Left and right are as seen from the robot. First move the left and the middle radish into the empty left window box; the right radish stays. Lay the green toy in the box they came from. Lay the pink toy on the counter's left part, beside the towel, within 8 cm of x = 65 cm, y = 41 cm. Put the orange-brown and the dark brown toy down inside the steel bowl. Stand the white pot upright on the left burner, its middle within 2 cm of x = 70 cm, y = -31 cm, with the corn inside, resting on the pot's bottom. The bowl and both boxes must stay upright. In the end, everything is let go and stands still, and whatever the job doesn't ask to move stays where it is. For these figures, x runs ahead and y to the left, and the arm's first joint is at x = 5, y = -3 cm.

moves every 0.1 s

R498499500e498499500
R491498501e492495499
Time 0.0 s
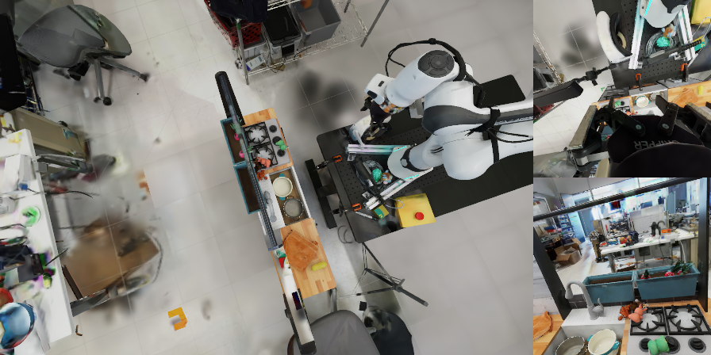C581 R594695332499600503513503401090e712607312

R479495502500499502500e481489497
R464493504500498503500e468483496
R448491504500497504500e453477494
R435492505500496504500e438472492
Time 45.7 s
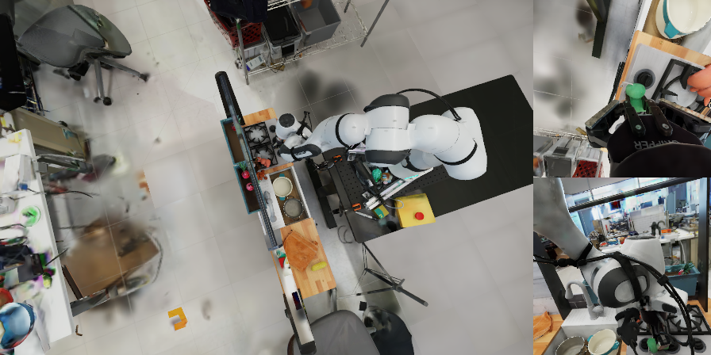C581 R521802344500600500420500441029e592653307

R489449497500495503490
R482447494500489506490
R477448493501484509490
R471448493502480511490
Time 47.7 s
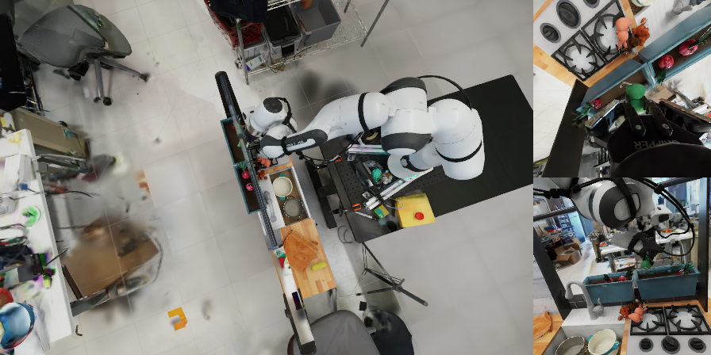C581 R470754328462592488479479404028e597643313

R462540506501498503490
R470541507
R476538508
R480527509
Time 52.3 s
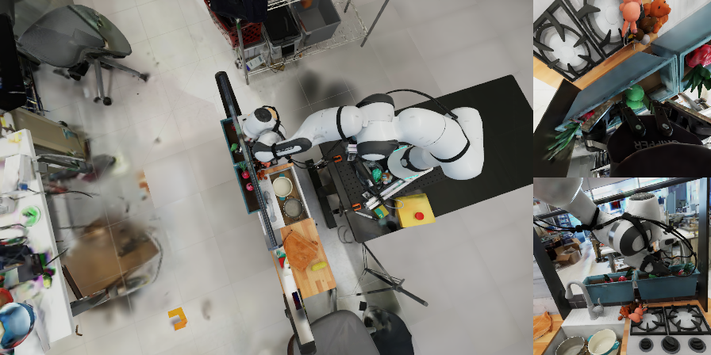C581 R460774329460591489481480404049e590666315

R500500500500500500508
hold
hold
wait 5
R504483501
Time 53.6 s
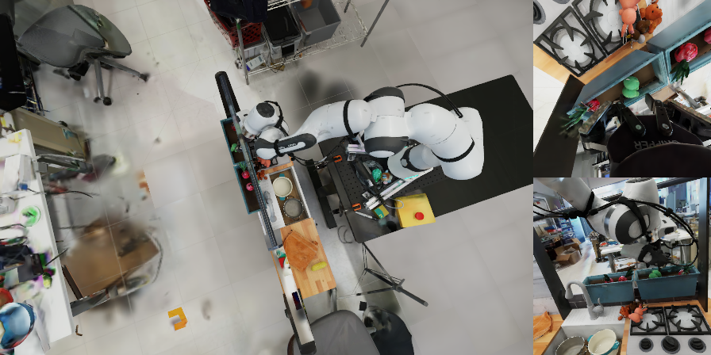C581 R463762331459591490480480404053e592654315

R558480494500500492500
R563499491501500491500
R549506491501500493500
R542514488502500493500
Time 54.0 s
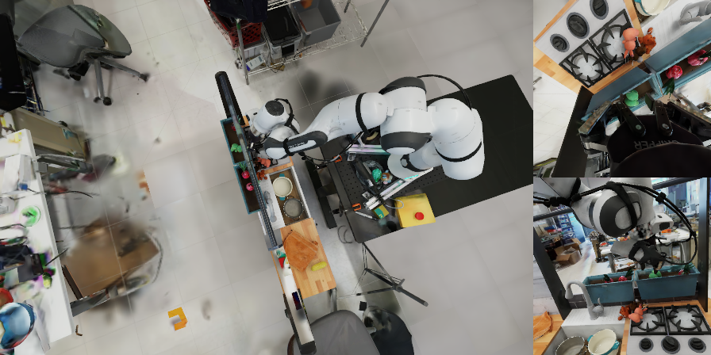C581 R478761330467594491478483404053e597641313

R536520485503501493500
R535525482504502492500
R525519485503501495500
R521522484504501495500
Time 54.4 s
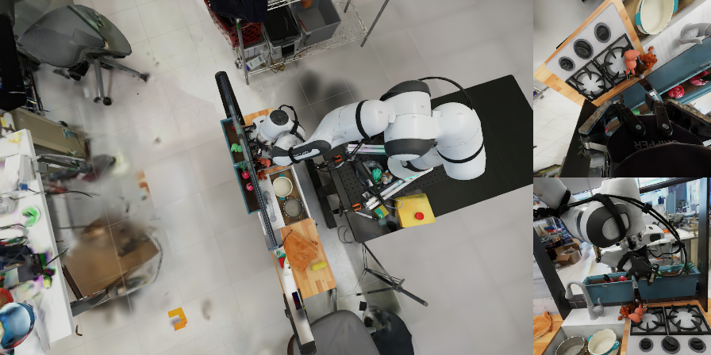C581 R488768325474596494475487404053e598639308

R519525484505501495500
R518528483505501494500
R512525485505501495500
R508526486504500496528
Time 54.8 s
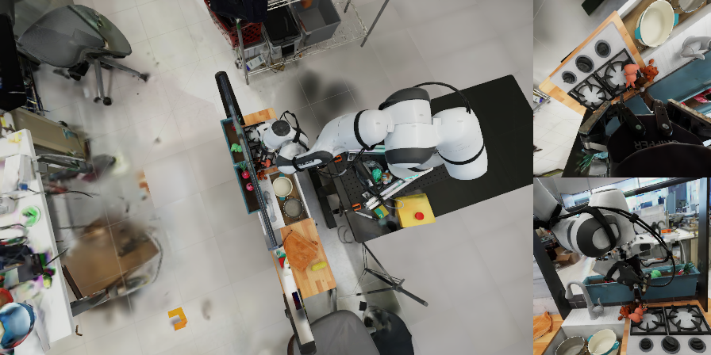C581 R495774321480598498473493404054e598640303

R505525489504500497528
R504524490504500497526
R502522492504500498516
R500519492503500498507
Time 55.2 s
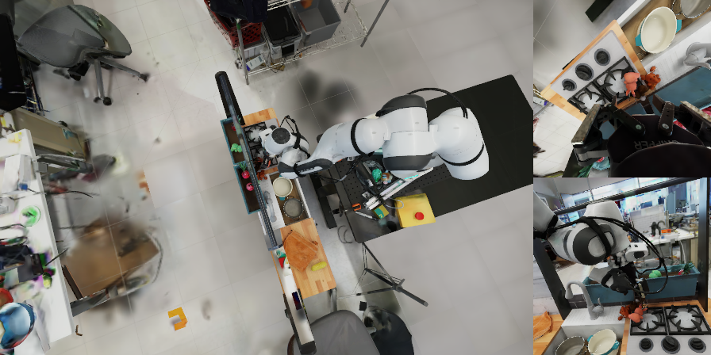C581 R499780318483599502471497404081e597642300

R499516493
R498514494502499499500
R497513494
R497513494502499499500
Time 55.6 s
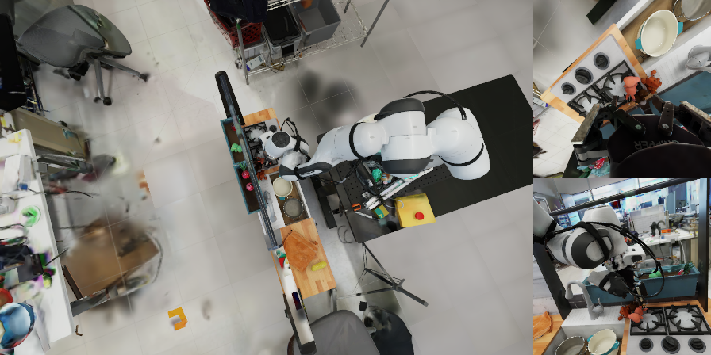C581 R500782317485599503471498404081e596643298

R498514494
R497512494
R495510496
R494508497
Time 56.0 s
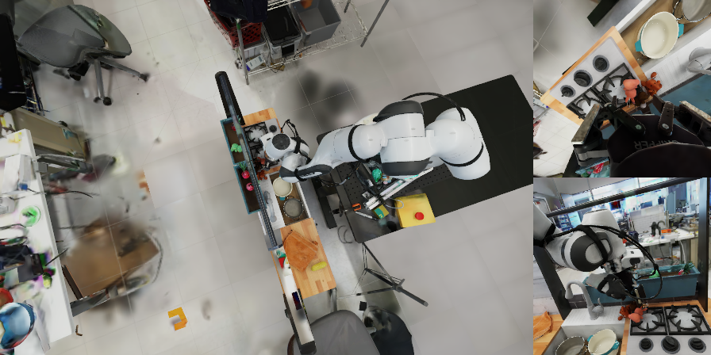C581 R501784316486599503470499404081e596644297

R493507498
R493506497
R493506497
R493506497
R493505497
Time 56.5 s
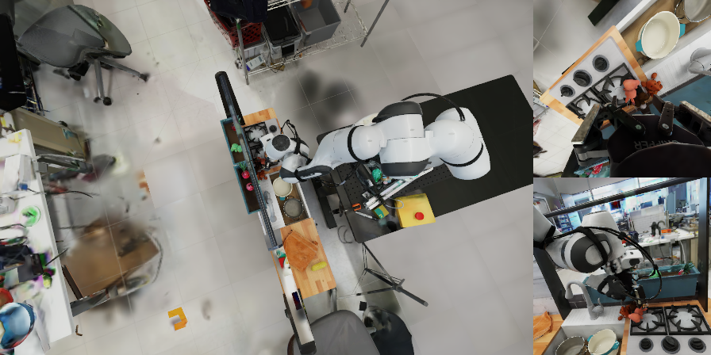C581 R501785316486599504471500404081e596645297

R493503498
R495502499
R497500500
hold
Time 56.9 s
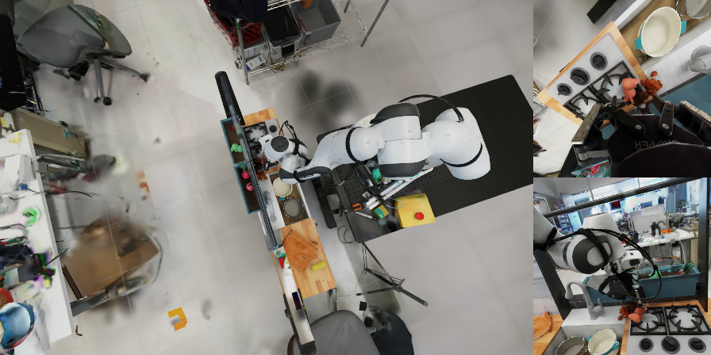C581 R499786315485599504472500404081e595646296

hold
hold
hold
hold
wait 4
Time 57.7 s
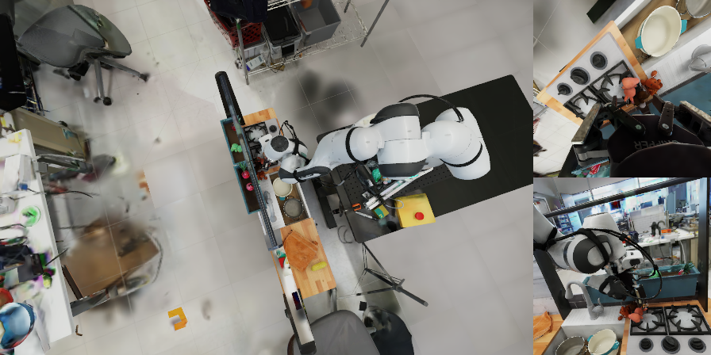C581 R499786315485599504472500404081e595647296

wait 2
R502500499
R502500499
R501500499
R501500499
R499508501500495500477
R496516504501491500477
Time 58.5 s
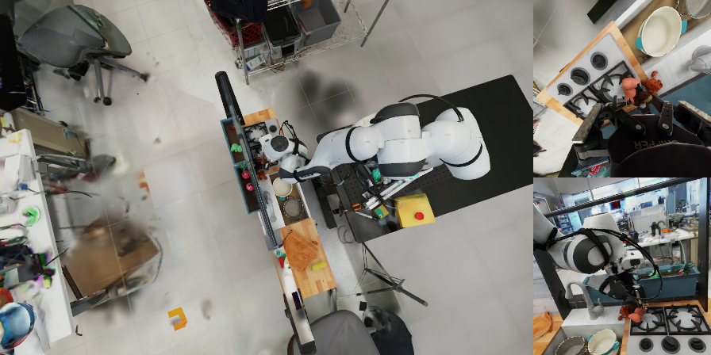C581 R500786316486599504473500404073e595647297

R493525506501488501479
R490531507501487501490
R488526506500490502500
R486525505500493503500
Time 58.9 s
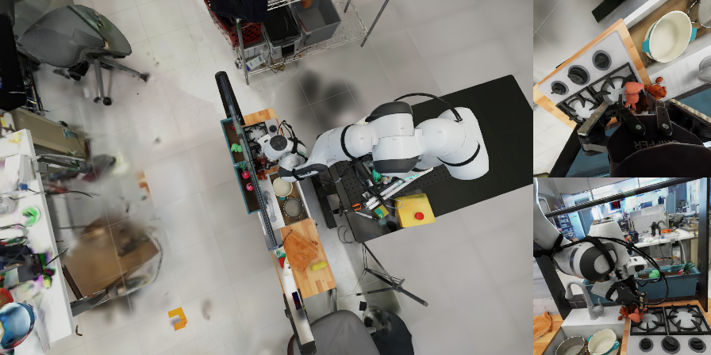C581 R500793317487599503481500402058e593651300

R485523503501495503500
R485522502501496503500
R486517501501497503500
R487516500501497504500
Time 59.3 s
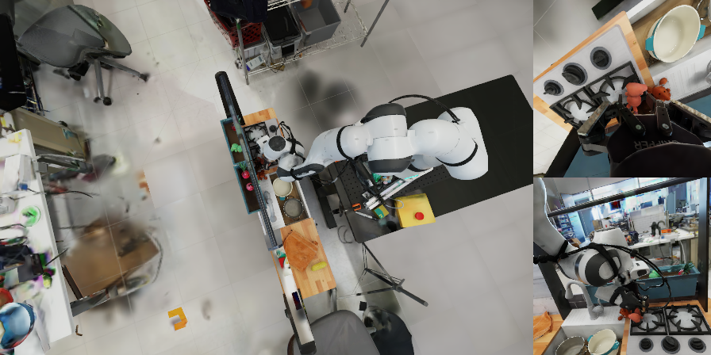C581 R499797318487599503483500401058e592655301

R488515501501498504500
R489515501500498503500
R489515502500498503500
R489515502500498503500
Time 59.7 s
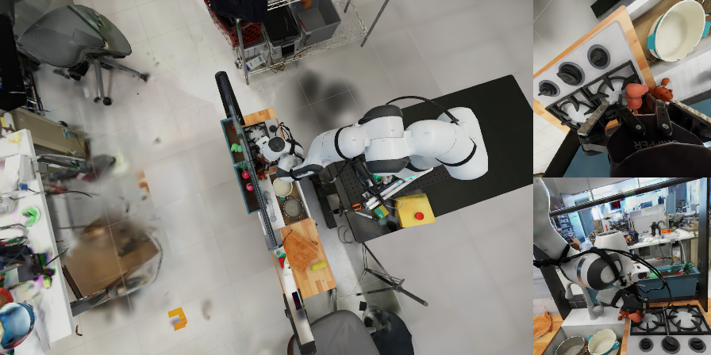C581 R498800318487599503483500401058e591658301

R489514502500498503500
R490512501501498503500
R491509500501498503500
R491507500501498503500
